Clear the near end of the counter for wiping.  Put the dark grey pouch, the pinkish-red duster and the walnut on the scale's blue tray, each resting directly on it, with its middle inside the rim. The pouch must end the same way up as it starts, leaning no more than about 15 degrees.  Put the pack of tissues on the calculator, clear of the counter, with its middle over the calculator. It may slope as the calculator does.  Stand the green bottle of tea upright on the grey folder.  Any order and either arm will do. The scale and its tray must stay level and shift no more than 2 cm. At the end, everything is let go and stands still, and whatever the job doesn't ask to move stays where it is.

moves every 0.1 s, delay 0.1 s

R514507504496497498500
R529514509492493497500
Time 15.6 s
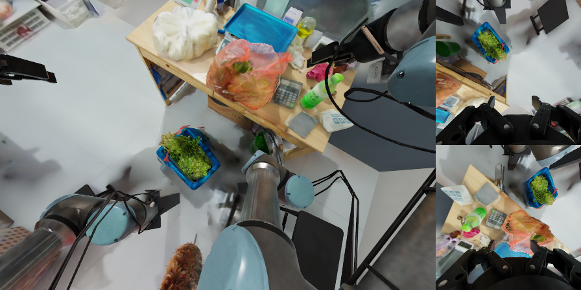C574 R582582340492589545401498486087 L395577312493588547401499487088

R551524516486488495491
R568532521481483493491
R581538525478480491486
R589542528476478491486
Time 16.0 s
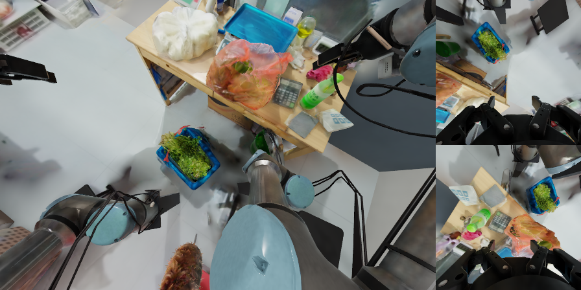C574 R592586344492593536402500478085 L395577312493588547401499487088

R591543528475478490487
R592543528475478491490
R581538525478480492490
R571533522480483493492
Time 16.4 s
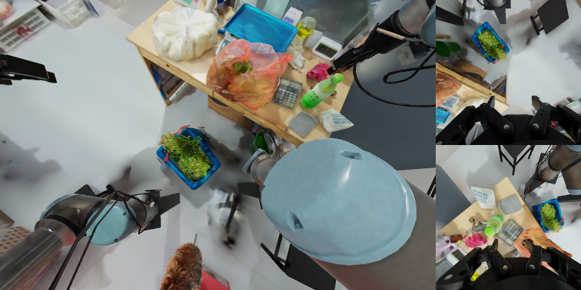C574 R613596351495599515408501461072 L395577312493588547401499487088

R550523515486488495495
R532515510491492497500
R517508506495496498500
R508504503498498499500
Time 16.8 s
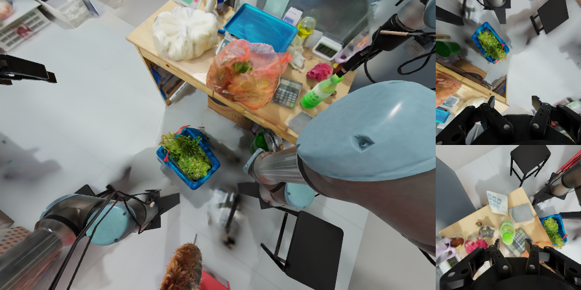C574 R627603355499600501413500450066 L395577312493588547401499487088

R504502501
R502501501
hold
hold
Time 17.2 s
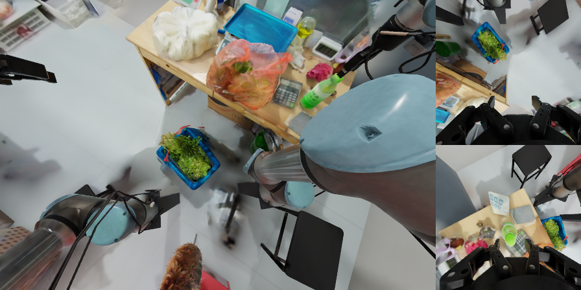C574 R628603355500600500414500449066 L395577312493588547401499487088

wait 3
R501513501
R501526503
R501535503
R501540502
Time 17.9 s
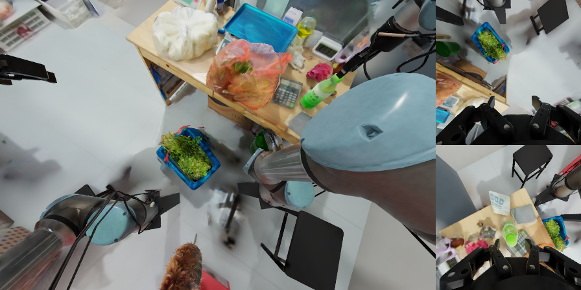C574 R629606356500600500414500449066 L395577312493588547401499487088

R500532501
R499523500
R499514500500500500460
R499508500500500500460
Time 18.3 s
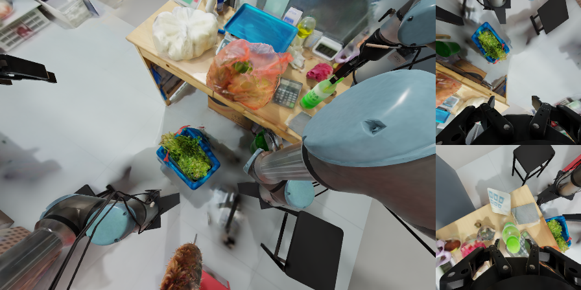C574 R629613356500600500414500449066 L395577312493588547401499487088

R499504500500500500460
R499503500
R499502500499500500460
R499501500499500500460
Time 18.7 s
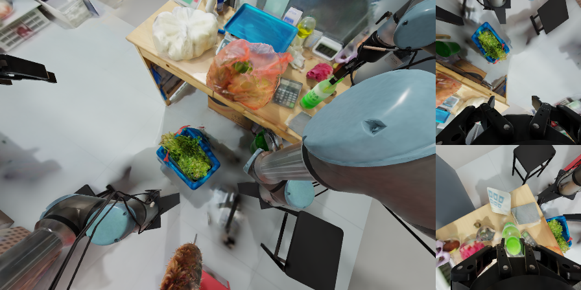C574 R629615356500600501414501449037 L395577312493588547401499487088

R499501499499500500466
R500501499499500501466
R499485495500501501466
R498470492
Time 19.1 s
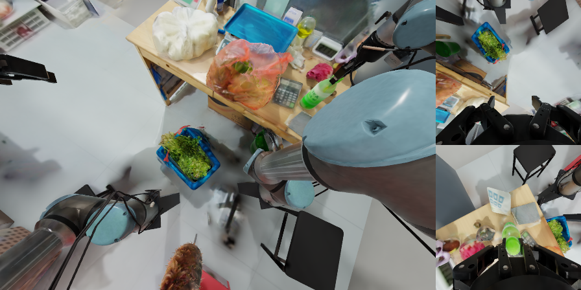C574 R629615356500600500414501449034 L395577312493588547401499487088

R492467473500514501490
R488467457500527500490
R482476438500539500490
R477485425500547500490
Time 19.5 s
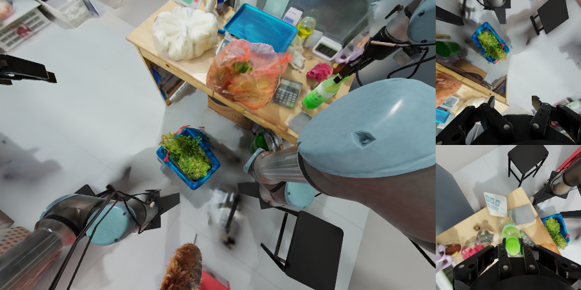C574 R628608351499600500409499458034 L395577312493588547401499487088

R478496428500546500490
R479503434500543499490
R485514452500531499490
R489523467500520500490
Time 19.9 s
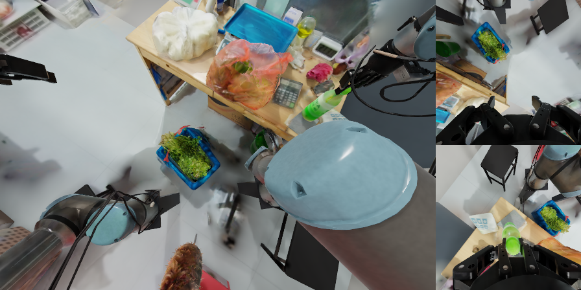C574 R623607334500600500400500494034 L395577312493588547401499487088

R494521480500511500490
R497516489500506500490
R499509495500503500529
R500504497500501500529
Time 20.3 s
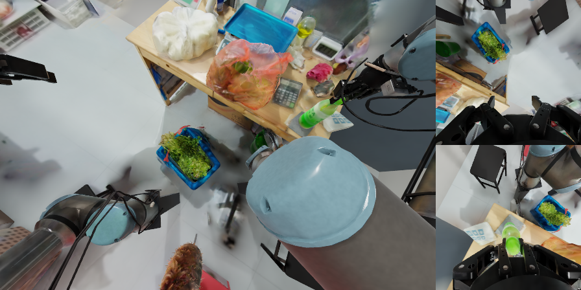C574 R620612328500600500400500507034 L395577312493588547401499487088

R500501499500501500529
R500500499500500500529
R500500499500500500528
R500499500500500499511
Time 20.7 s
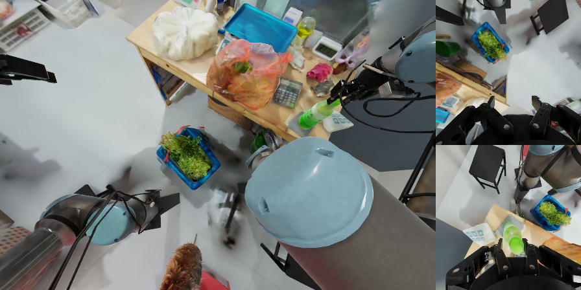C574 R620613328499600500400499507057 L395577312493588547401499487088

hold
hold
hold
hold
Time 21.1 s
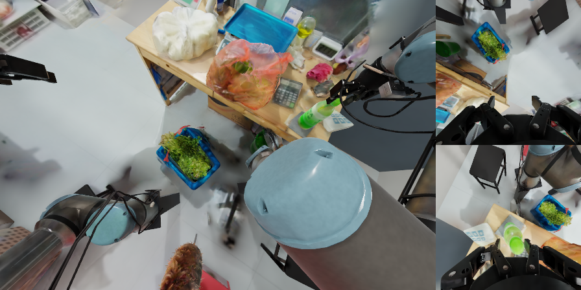C574 R620612328500600500400500508063 L395577312493588547401499487088

hold
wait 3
R501487500500500501512
R501473500500500501512
R506468516498507500515
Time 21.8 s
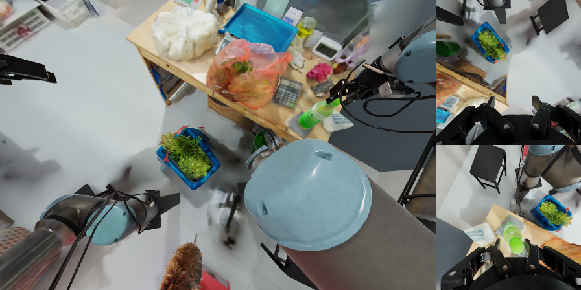C574 R620612328500600500400500507063 L395577312493588547401499487088

R512468532495514499515
R520480555491524498500
R526493573487531498496
R529508585485537497495
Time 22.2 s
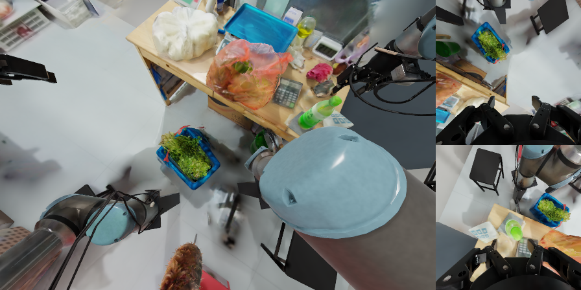C574 R623604334501600496402501518077 L395577312493588547401499487088

R531519592483541497493
R531530594482543496500
R530537594482543496500
R530543593482543496506
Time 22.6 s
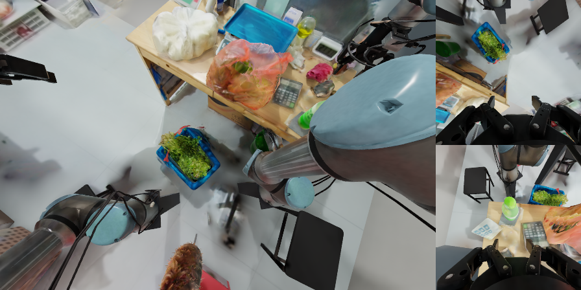C574 R630607356499598483413508548071 L395577312493588547401499487088

R529547593482543496505
R529549592482544496509
R528551591481544497509
R527553586482544497507
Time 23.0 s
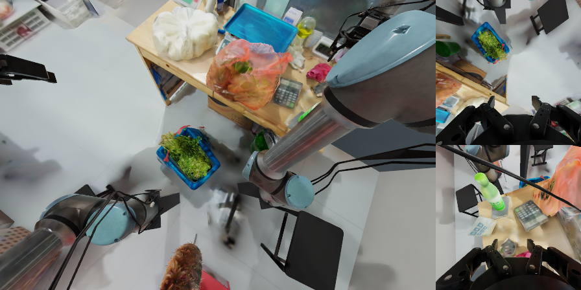C574 R637617379494595469436520574076 L395577312493588547401499487088

R525555582482543497505
R521554568484537497500
R517552556486532498500
R511539537490522498500
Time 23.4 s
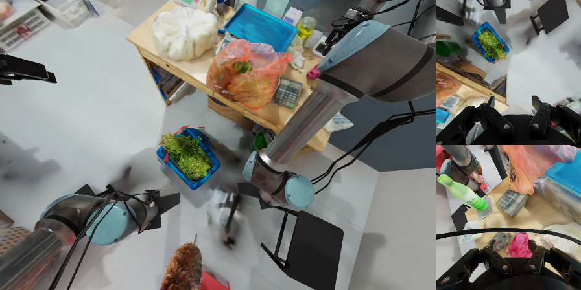C574 R643630399483590460466533588081 L395577312493588547401499487088

R507526522494514499500
R503515512497507499500
R502508505498503500500
R501504502
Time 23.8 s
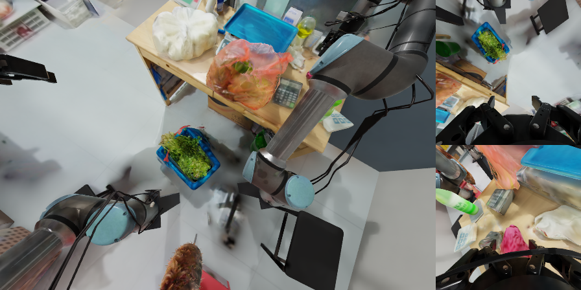C574 R645637406479588457479539590082 L395577312493588547401499487088

R500503501
hold
hold
hold
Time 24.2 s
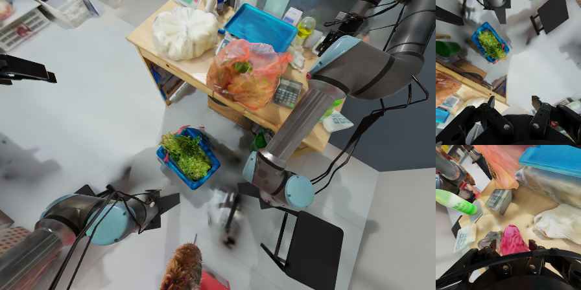C574 R646638406478587456480540590082 L395577312493588547401499487088

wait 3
R496512494501501500500
R492524489501502500500
R489534484
R488541480
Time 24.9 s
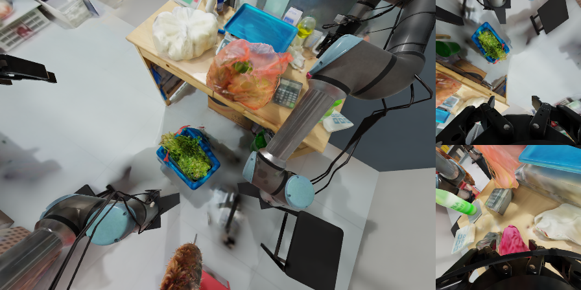C574 R645641405478587457480539590082 L395577312493588547401499487088

R489540480
R490537481
R493527485
R496518490
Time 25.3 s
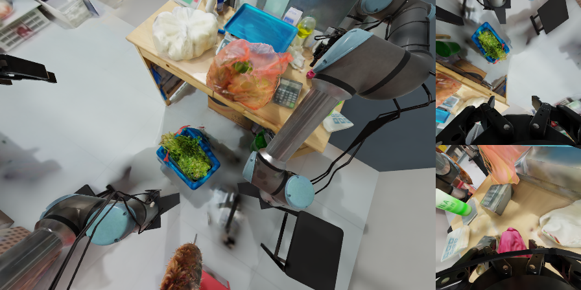C574 R642651401477587457481539590082 L395577312493588547401499487088

R498509494500501500460
R500504497500501500460
R501500498500501500460
R501499499
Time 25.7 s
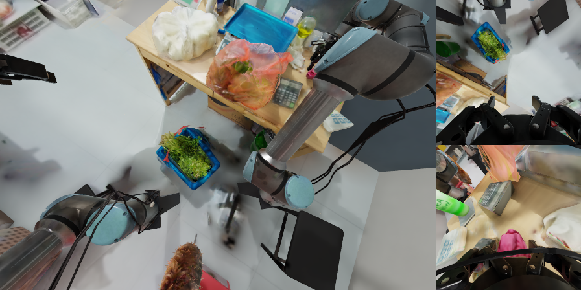C574 R641654399477587457481539590077 L395577312493588547401499487088

R501499500500501499460
R501499500500500499460
R501499500500500499460
R495482501500500500460
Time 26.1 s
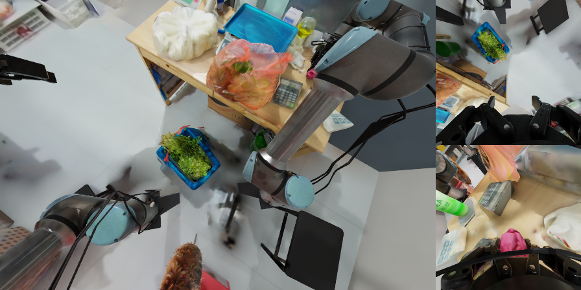C574 R641654399477588457482539590063 L395577312493588547401499487088

R489466502
R482446504
R475430506
R468424509500498500490
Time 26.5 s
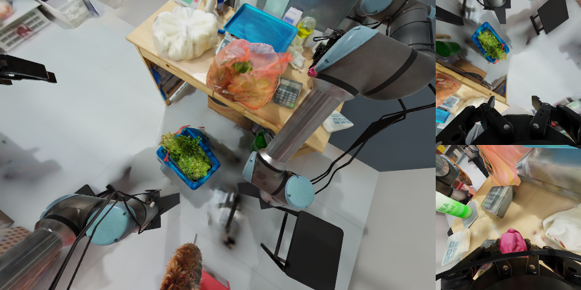C574 R639647399477587457482539590063 L395577312493588547401499487088

R462421512500497500490
R459430516500483500490
R457439518500469500490
R455452522500456500490
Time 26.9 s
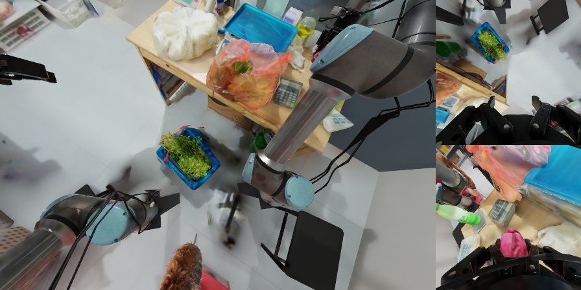C574 R631629402479588457478539589063 L395577312493588547401499487088

R452462525500448500490
R451470529500444500490
R449476532499442500490
R449481536499441500490
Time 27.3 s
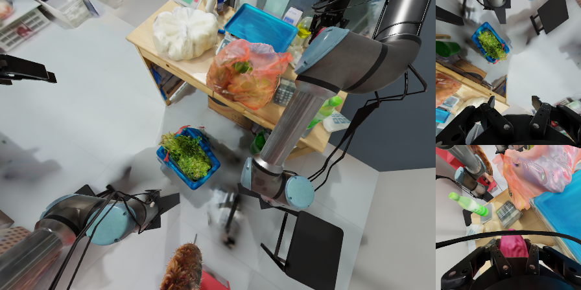C574 R620618407498588452445539574063 L395577312493588547401499487088

R449485538499441500490
R449490541499441500490
R449494544499440500490
R449498546499440500490
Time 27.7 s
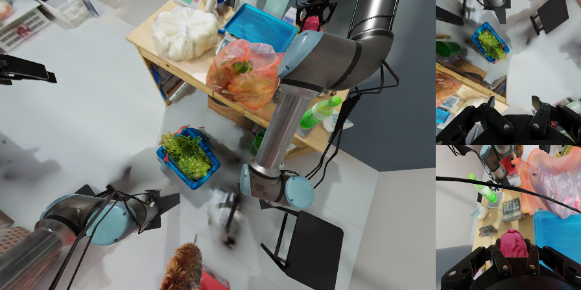C574 R608614416521588457416539539063 L395577312493588547401499487088

R450501547499440500490
R456503542499444500490
R461507537499448500490
R469516529499461500490
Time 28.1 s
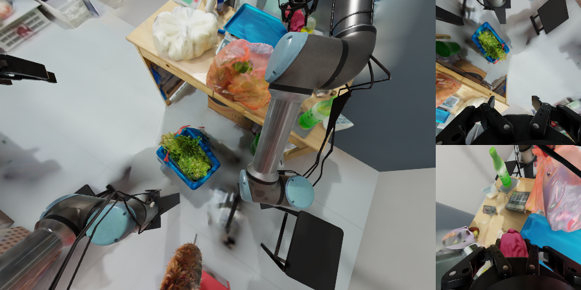C574 R597614427539588472408539494062 L395577312493588547401499487088

R475524523500473500490
R483531515500484500490
R489536509500492500490
R493529505500496500490
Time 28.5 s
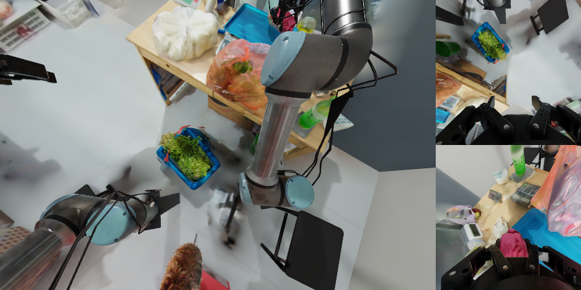C574 R591619433545588483413539471062 L395577312493588547401499487088

R496521502
R497512501500499500520
R498507501500499500520
R498503501500499500520
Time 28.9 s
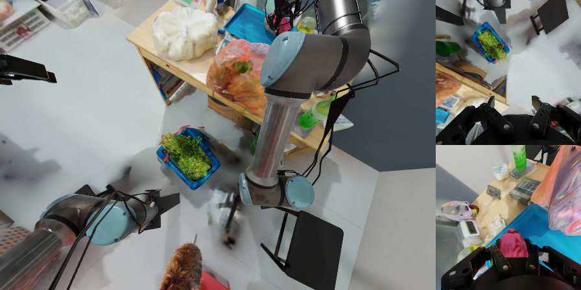C574 R590625434545588484413539469062 L395577312493588547401499487088

R498502500500499500520
R498501500500499500519
hold
hold
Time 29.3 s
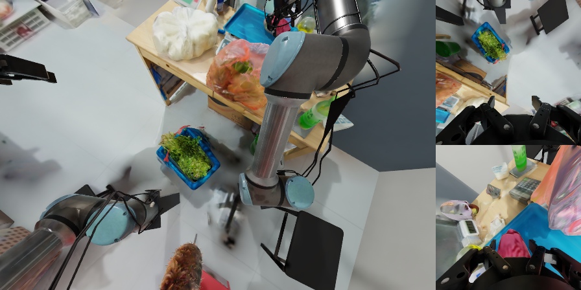C574 R590625434545588484414539468082 L395577312493588547401499487088

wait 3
R500482500
R500464500
R508452497501505500500
R516447493502510501500
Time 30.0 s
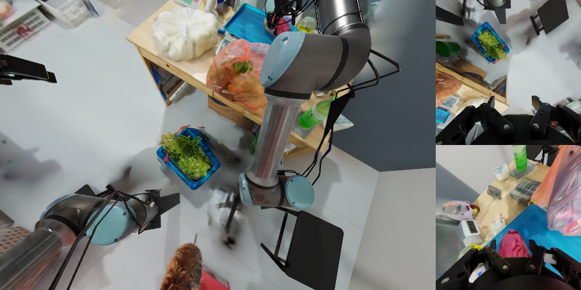C574 R589622434545588485414539468082 L395577312493588547401499487088

R539468482506524502500
R560489472510536503500
R573507459513543504500
R580516449514547504500
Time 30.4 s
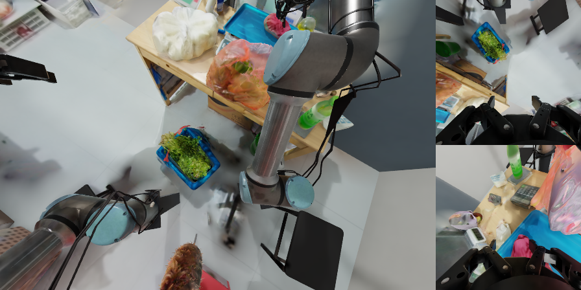C574 R597613430541589481409539484082 L395577312493588547401499487088

R577520444515550504500
R571521442516553504500
R567521439517555505500
R565520436517557505500
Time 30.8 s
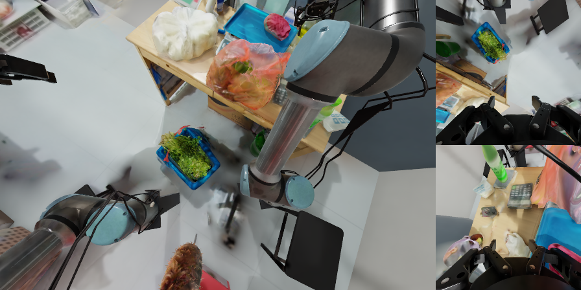C574 R616617418530593478410535527082 L395577312493588547401499487088

R566521432518558505500
R567521428517558505500
R567521426518558505505
R567521426517558505505
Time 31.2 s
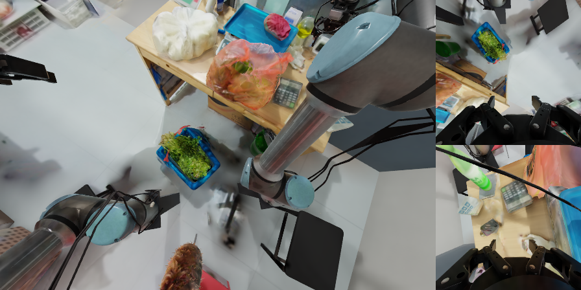C574 R632622402515597481433524570082 L395577312493588547401499487088

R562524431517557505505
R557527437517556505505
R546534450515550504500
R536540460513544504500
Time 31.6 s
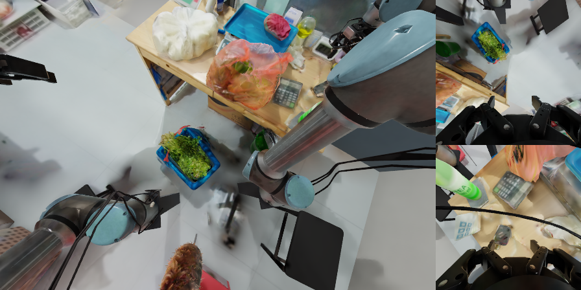C574 R647627386504599491472510595087 L395577312493588547401499487088

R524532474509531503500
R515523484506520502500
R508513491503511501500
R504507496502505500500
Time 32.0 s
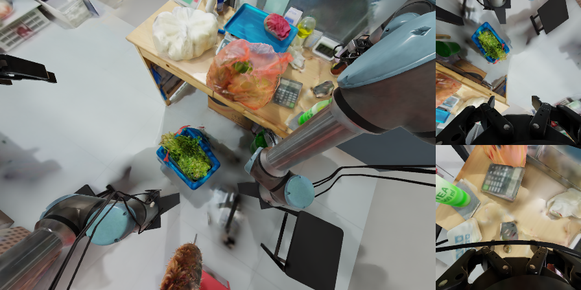C574 R654635379500600499500501600087 L395577312493588547401499487088

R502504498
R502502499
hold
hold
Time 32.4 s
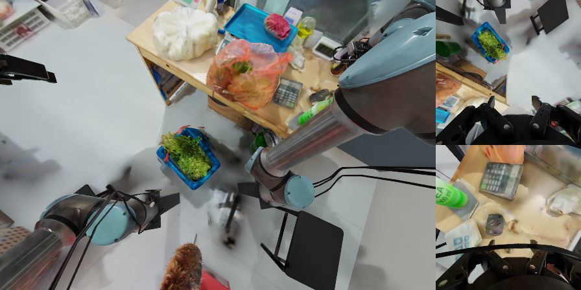C574 R655636378500600500504500600087 L395577312493588547401499487088

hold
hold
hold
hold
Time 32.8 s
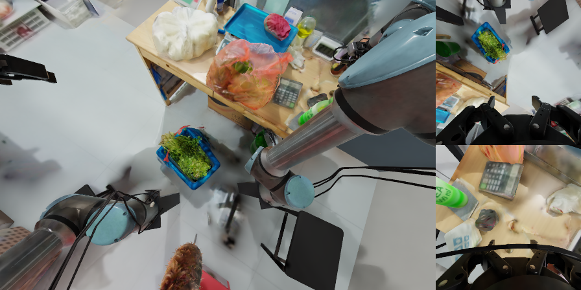C574 R655637378500600500504500600087 L395577312493588547401499487088

R491499488
R484498476
R476498463500498500500
R471497455
R469501451500497500500
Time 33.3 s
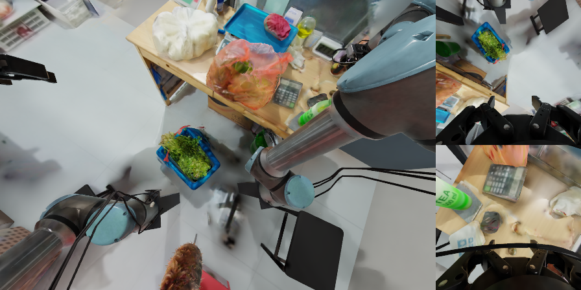C574 R652636373500600500503500600087 L395577312493588547401499487088

R468505451
R476522462
R483536474
R491548485
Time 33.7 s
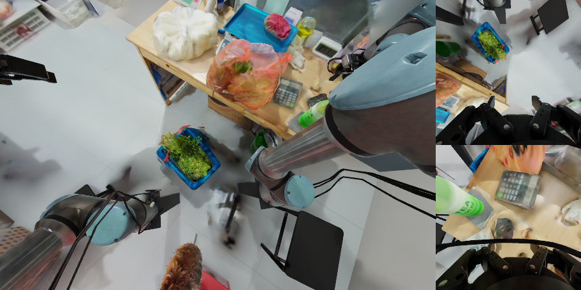C574 R645638362500600500501500600087 L395577312493588547401499487088

R495554492
R498552496
R499548498
R499535499
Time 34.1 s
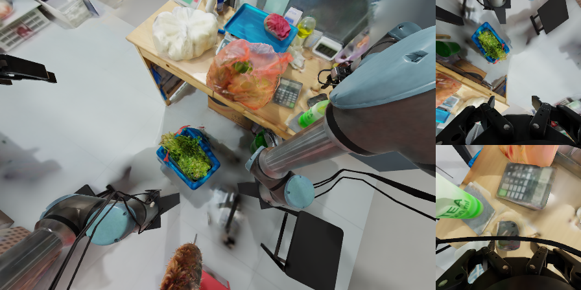C574 R643649359501600500501500600087 L395577312493588547401499487088

R499524499
R499514499500500501460
R499508499500500501460
R500505500500500501460
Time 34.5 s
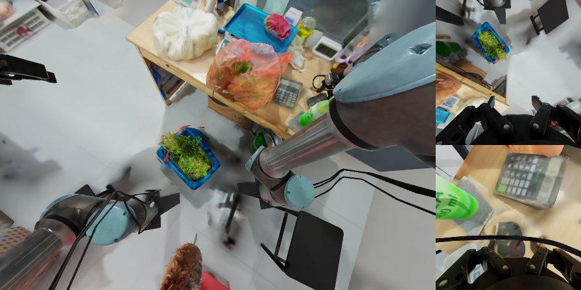C574 R643655359500600500501500600087 L395577312493588547401499487088

R500503500
R500502500500500500460
R500502500499500500460
R500501500499500500460
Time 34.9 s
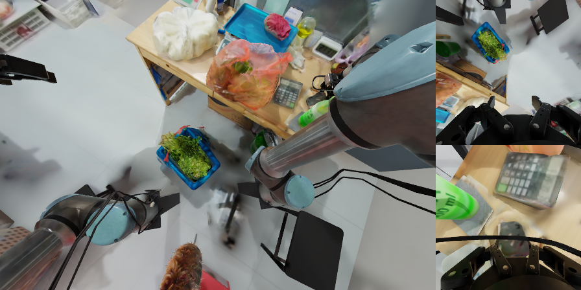C574 R643656359500600501501499600063 L395577312493588547401499487088

R500501499499500500460
hold
hold
R499483504
R498466508
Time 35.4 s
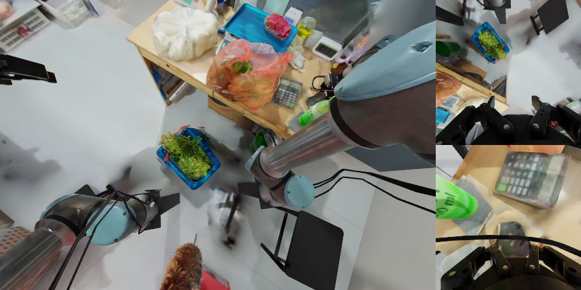C574 R643656359500600500501500600063 L395577312493588547401499487088

R495445516
R493428523
R486422534501499499490
R481420544501498499490
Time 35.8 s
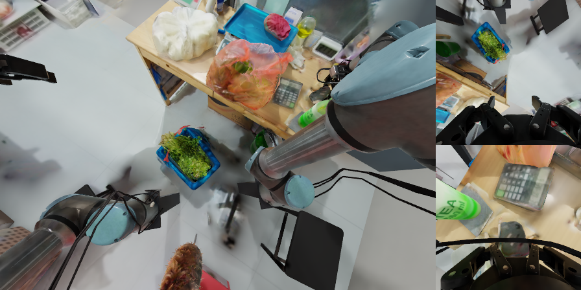C574 R642646362499600500501500600063 L395577312493588547401499487088

R471427558501495499490
R462434570500494500490
R455443580500492500490
R450450586500492500490
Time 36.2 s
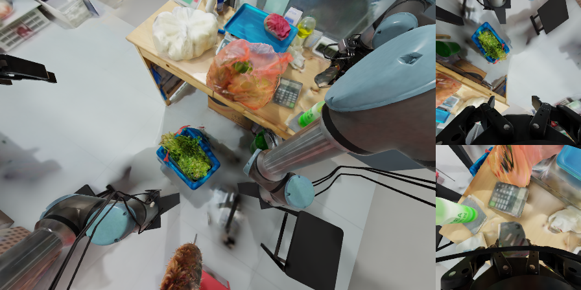C574 R637628375500600500498500600063 L395577312493588547401499487088

R447454589500491500490
R445457591500491500490
R440461589500491500490
R436463588500491500490
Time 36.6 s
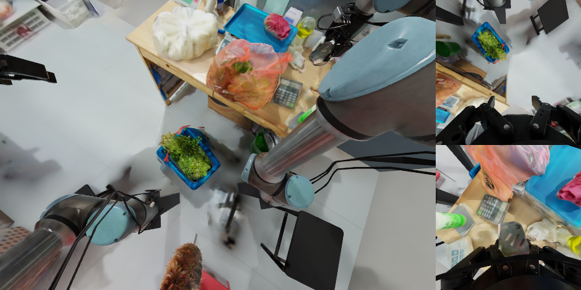C574 R625617396500600500490500600063 L395577312493588547401499487088

R428468583500491500490
R422473579500491500490
R414480572500491500490
R407485565500491500490
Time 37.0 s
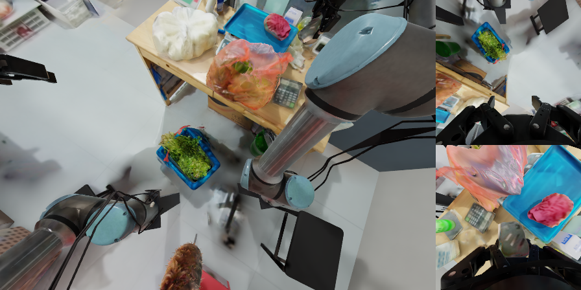C574 R608609417500600500483500599063 L395577312493588547401499487088

R402491558500491500490
R398495553500491500490
R395500546500491500490
R393503541500492500490
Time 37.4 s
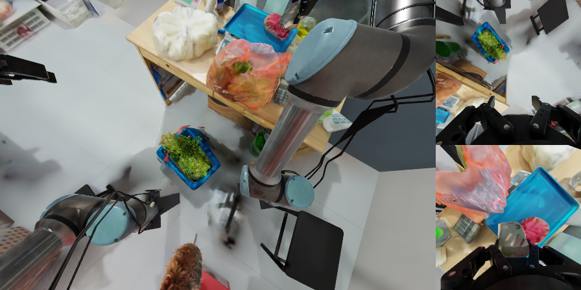C574 R586607432500600500475500597063 L395577312493588547401499487088

R401510533500492500490
R410516526500493500490
R430526518500494500490
R449534512500496500490
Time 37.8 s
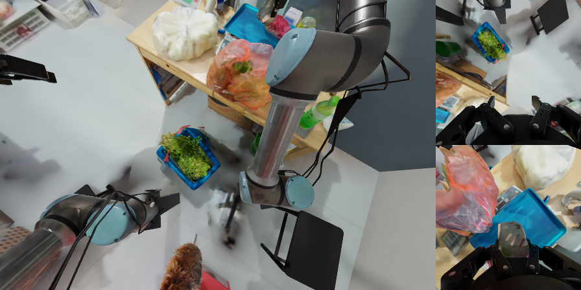C574 R562609440500600500469500595063 L395577312493588547401499487088

R467541507
R481545504
R489546501
R494544500
